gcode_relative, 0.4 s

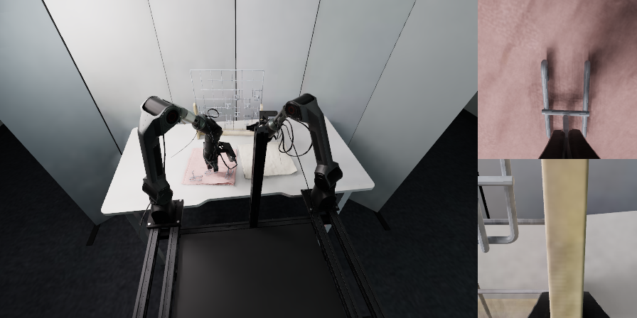R 475 -148 88, 91 -11 -41, -11 -99 1, 11. L 219 135 57, 8 13 -99, -96 -26 -11, 2. Camera -487 81 780, 71 -8 -70, -11 -99 0

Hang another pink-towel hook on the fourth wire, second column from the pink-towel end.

T1 G91 G1 X0.0 Y0.0 Z0.0 A0.0 B0.0 C0.0 S0.0
T2 G91 G1 X1.2 Y0.2 Z11.0 A0.0 B0.0 C0.0 S0.0
